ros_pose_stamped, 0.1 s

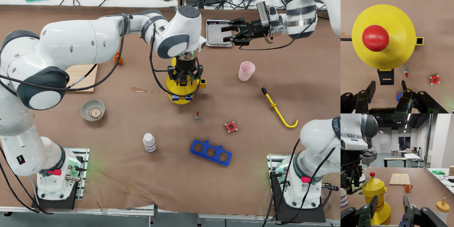R 506 -185 315, -7 98 -19, 100 8 0, 51. L 309 -21 239, -8 0 -100, 7 -100 -1, 52. Camera -285 17 1158, 44 2 -90, 3 -100 -1
right_pose: {position: {x: 0.5056, y: -0.1855, z: 0.3152}, orientation: {x: -0.525, y: -0.564, z: -0.432, w: 0.468}}
right_gripper: {position: 0.0513}
left_pose: {position: {x: 0.3086, y: -0.0215, z: 0.2387}, orientation: {x: -0.998, y: -0.035, z: 0.042, w: 0.002}}
left_gripper: {position: 0.0519}

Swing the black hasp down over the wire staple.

right_pose: {position: {x: 0.5055, y: -0.1855, z: 0.3152}, orientation: {x: -0.525, y: -0.564, z: -0.432, w: 0.468}}
right_gripper: {position: 0.0521}
left_pose: {position: {x: 0.3083, y: -0.0165, z: 0.2296}, orientation: {x: -0.999, y: -0.026, z: 0.028, w: 0.010}}
left_gripper: {position: 0.0517}
